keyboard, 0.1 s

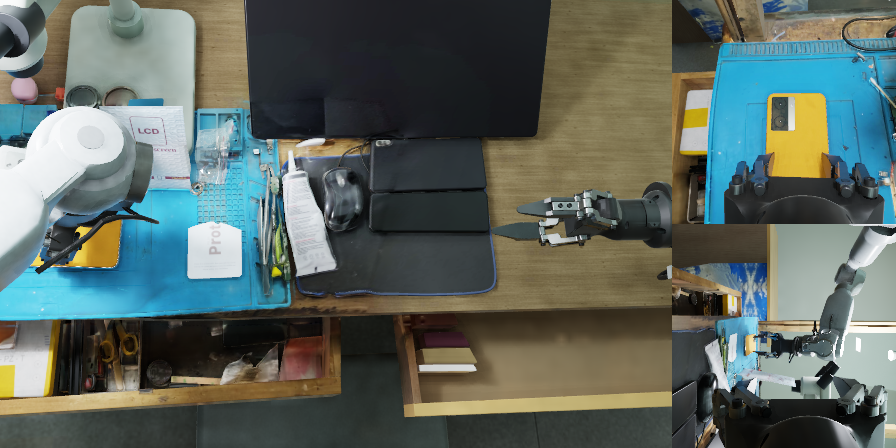R 300 659 228, -100 7 -4, -7 -100 -3, 88. L -249 823 236, -38 93 0, -1 0 100, 55. Camera 846, 14 94 31, 99 -14 0

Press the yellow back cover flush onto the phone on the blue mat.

L> f1 x1
